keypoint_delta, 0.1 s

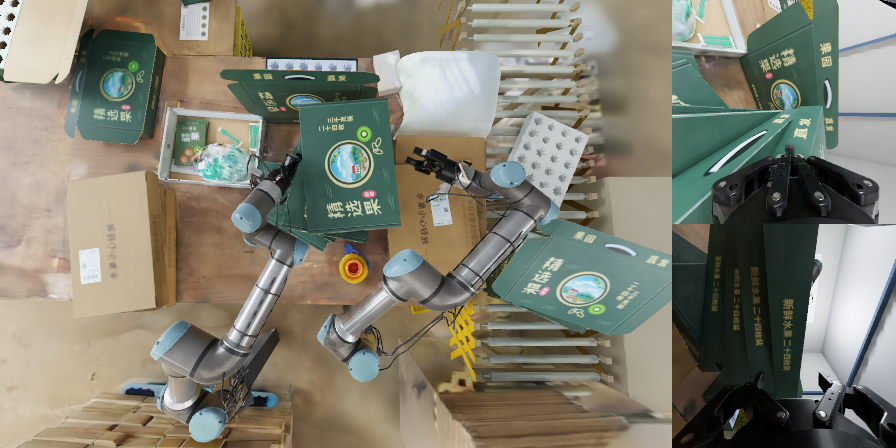R 252 861 316, -91 -1 41, 0 -100 0, 88. L -127 858 306, 40 51 76, 24 -86 45, 0. Camera 1225, 0 100 9, 100 0 0

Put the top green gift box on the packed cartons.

R500500500 L534501500503496500501504496
